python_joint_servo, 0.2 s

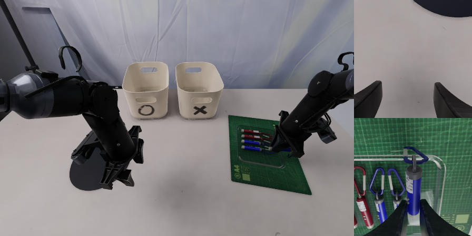R joints -8 107 -61 12 52 86, 322 -311 68, 3 15 -99, -97 23 0, 12. L joints -33 95 -55 -13 55 -103, 222 110 102, -5 -17 -98, 98 -22 -1, 57. Camera -9 1 493, 74 -1 -68, -1 -100 0
right.servo_j([-0.133, 1.859, -1.062, 0.208, 0.906, 1.505])
right.gripper.move(0.012)
left.servo_j([-0.573, 1.654, -0.960, -0.220, 0.966, -1.805])
left.gripper.move(0.057)

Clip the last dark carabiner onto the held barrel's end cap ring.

right.servo_j([-0.096, 1.901, -1.044, 0.296, 0.867, 1.474])
right.gripper.move(0.000)
left.gripper.move(0.058)
